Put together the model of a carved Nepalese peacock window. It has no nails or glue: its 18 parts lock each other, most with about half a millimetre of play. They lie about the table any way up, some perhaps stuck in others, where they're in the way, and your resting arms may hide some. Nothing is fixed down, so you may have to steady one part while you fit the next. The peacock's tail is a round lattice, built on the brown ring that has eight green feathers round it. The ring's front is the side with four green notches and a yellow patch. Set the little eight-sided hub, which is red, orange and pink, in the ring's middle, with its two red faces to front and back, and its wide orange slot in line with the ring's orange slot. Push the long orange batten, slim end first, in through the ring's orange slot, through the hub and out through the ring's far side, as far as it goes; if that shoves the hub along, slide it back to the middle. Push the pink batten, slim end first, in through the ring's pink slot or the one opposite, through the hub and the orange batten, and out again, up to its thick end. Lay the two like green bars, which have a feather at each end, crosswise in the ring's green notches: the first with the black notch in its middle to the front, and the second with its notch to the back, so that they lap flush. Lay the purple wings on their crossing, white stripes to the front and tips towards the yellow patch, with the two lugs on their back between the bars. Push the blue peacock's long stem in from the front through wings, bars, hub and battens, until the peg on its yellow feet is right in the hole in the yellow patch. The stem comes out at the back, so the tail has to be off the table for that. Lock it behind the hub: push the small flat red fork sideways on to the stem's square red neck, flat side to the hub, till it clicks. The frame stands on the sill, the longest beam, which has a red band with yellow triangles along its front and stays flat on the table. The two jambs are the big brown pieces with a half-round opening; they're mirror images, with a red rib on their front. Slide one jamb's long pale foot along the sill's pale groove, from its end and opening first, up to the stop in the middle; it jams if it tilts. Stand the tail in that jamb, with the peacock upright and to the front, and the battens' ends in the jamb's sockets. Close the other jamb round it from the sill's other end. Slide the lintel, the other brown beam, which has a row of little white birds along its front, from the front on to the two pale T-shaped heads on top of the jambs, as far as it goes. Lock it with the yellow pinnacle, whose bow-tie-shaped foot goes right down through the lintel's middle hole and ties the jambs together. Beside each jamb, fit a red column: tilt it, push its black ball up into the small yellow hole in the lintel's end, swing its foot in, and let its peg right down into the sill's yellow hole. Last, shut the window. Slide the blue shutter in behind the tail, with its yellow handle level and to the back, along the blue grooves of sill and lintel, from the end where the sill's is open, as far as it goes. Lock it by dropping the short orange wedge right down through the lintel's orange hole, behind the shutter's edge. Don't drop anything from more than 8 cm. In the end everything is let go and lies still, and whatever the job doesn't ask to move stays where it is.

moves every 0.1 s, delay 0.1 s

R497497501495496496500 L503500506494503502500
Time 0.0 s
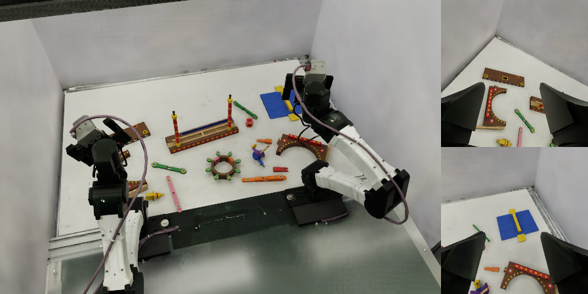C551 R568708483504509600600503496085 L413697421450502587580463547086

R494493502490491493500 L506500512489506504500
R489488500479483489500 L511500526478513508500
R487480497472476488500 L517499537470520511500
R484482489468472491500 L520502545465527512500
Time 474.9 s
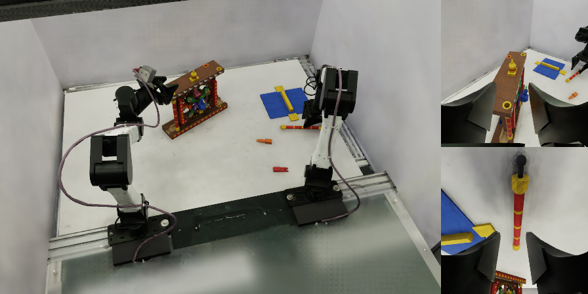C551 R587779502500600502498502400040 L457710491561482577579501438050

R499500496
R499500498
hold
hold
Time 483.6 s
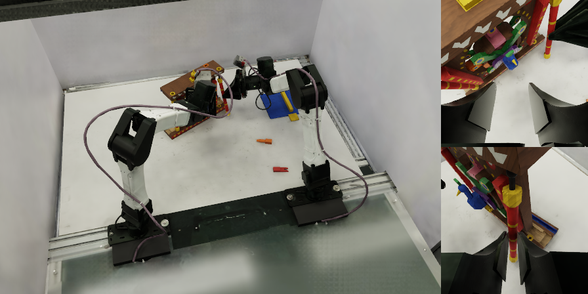C551 R502757523402520508513521597012 L482747496500550587600500500050

R498502503502500503490
R499502503502500503490
R498501503503500503490
R499500502503500503490
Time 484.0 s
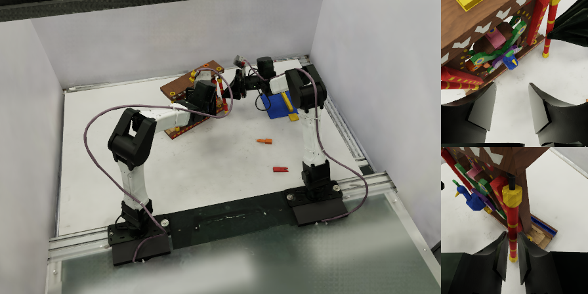C551 R501757523402518508512521597013 L482747496500550587600500500050

R499500502503500503490
R499501501502500503490
R499503501502501502490
R499504501502501502490
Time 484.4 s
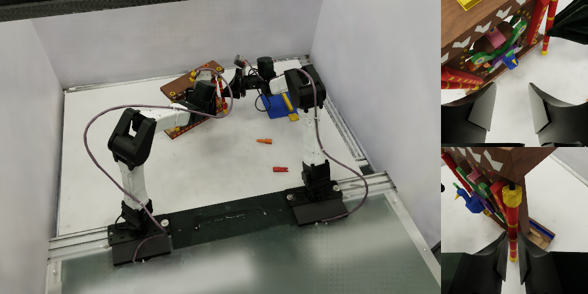C551 R500756524402516508511519598013 L482747496500550587600500500050

R500503501502501502490
R500504500502501502490
R500504500
R500504500502501502490
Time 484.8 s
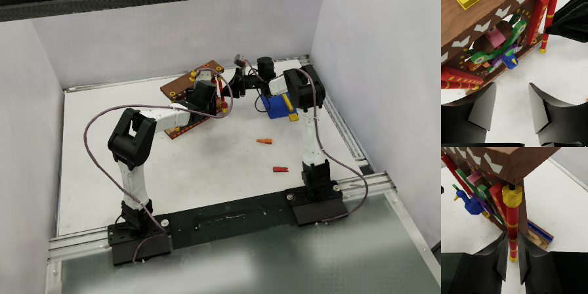C551 R500756525401513508511518598013 L482747496500550586600500500050

R501504500
R501504500
R501504499
R501504499
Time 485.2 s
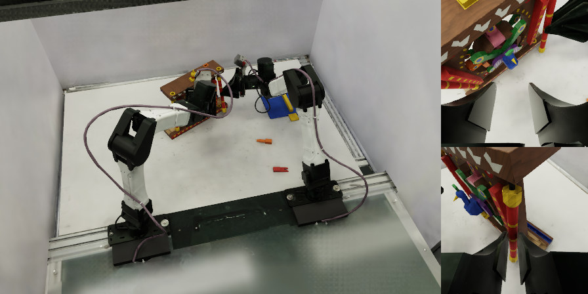C551 R500756525401512508510517598013 L482747496500550586600500500050

R501504499
R501503500
R501503500
R501502501
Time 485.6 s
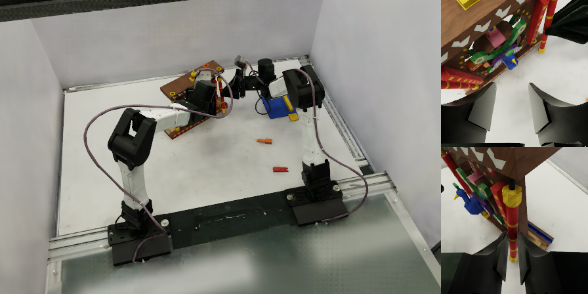C551 R500757525401511508510516598013 L482747496500550586600500500050

R501502501
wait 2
R501500501
R501500502500501500490
R501499502
R501498503501501500490
R501496503502501501490
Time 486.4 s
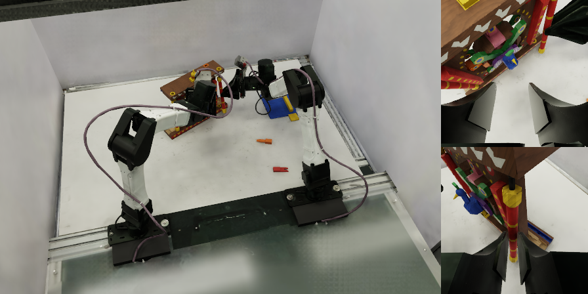C551 R500757525401511509511516598013 L482747496500550586600500500050

R500494503503501501490
R500492503503500502490
R499490503503500502490
R499488503503500503490
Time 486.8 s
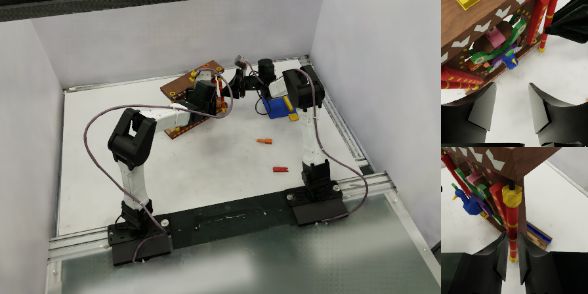C551 R500756525401511510511515598013 L482747496500550586600500500050

R499486503504500503490
R499487503504500502490
R499489502504500502490
R499490502503500501490
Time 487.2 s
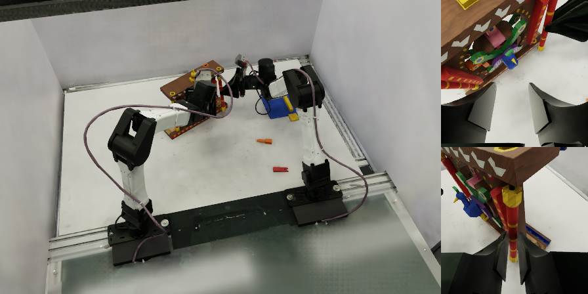C551 R499755526401509510511514598013 L482747496500550586600500500050

R499490502503500501490
R499491501503500501490
R499491501503500501490
R499491501
R500491501
R500492501
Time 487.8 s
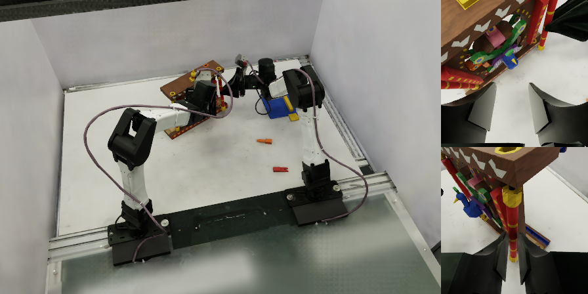C551 R499755526401509510511513598013 L482747496500550586600500500050

R500492501
R500492501
R500493501
R500493500
